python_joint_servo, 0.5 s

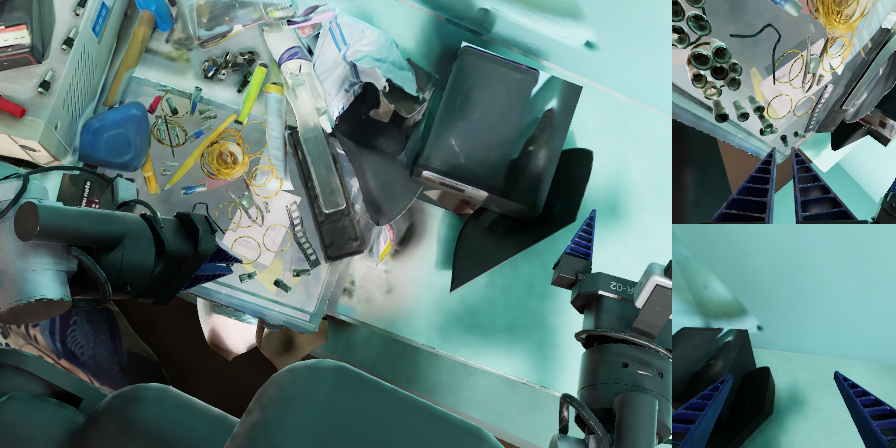R joints 11 -19 5 -136 -11 40 -82, 436 -218 193, 95 15 -26, 15 -99 -1, 103. L joints 24 80 -6 -145 60 40 -19, 228 189 113, 34 -44 -83, 80 -33 50, 17. Camera 129 7 1084, 19 9 -98, 41 -91 0
right.servo_j([0.193, -0.328, 0.082, -2.369, -0.192, 0.696, -1.430])
right.gripper.move(0.103)
left.servo_j([0.413, 1.404, -0.104, -2.538, 1.055, 0.691, -0.335])
left.gripper.move(0.017)

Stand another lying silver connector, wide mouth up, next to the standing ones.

left.servo_j([0.015, 1.326, -0.243, -2.525, 1.169, 1.101, -0.776])
